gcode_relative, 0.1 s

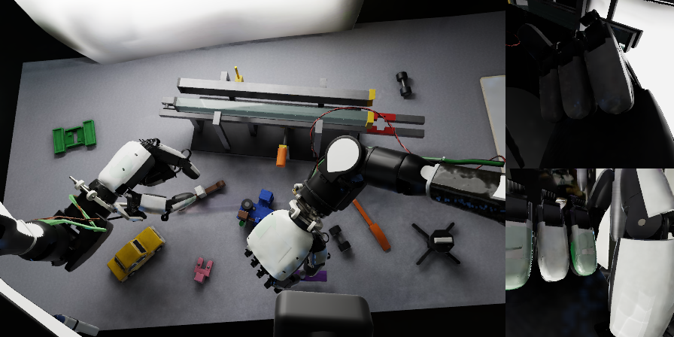R 181 22 67, -73 -47 -49, 55 -84 -1, 11, tips 48 90 66, 49 55 71, 23 76 8, 36 74 -7, 49 74 -22. L 316 219 136, -10 -99 -10, 99 -11 12, 24, tips 27 -104 63, 26 -55 66, 13 -81 3, 28 -79 -10, 44 -78 -23. Camera 142 22 852, 28 12 -95, 7 -99 -11

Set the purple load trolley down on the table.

T1 G91 G1 X0.1 Y0.3 Z-2.3 A0.0 B0.0 C0.0 S0.0
T2 G91 G1 X0.0 Y0.0 Z0.0 A0.0 B0.0 C0.0 S29.6
